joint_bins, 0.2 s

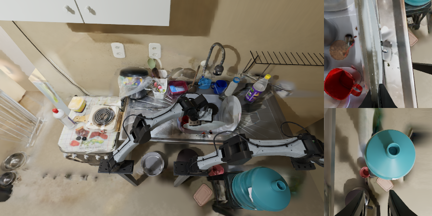R joints -90 110 119 -70 0 0, -1 -689 374, 0 -49 -87, -100 1 0, 25. L joints -61 133 134 -65 13 32, 238 -268 281, 2 -49 -87, -99 8 -7, 4. Camera -185 -38 1098, 54 0 -84, 3 -100 2

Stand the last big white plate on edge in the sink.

128 128 128 128 128 128 66 130 134 131 128 130 128 0
